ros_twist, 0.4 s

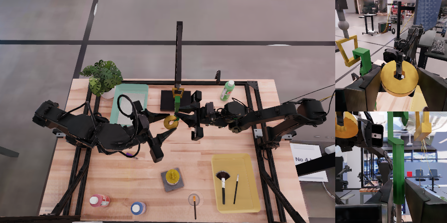R 8 -12 378, 2 94 34, 100 -2 0, 13. L -70 16 465, 42 -89 -19, -90 -43 -1, 44. Camera -296 12 1025, 43 2 -90, 1 -100 -1

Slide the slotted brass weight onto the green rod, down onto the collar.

right_twist: {linear: {x: 0.023, y: -0.002, z: -0.003}, angular: {x: -0.02, y: -0.02, z: 0.02}}
right_gripper: {position: 0.000}
left_twist: {linear: {x: 0.000, y: 0.000, z: 0.000}, angular: {x: 0.00, y: 0.00, z: 0.00}}
left_gripper: {position: 0.031}
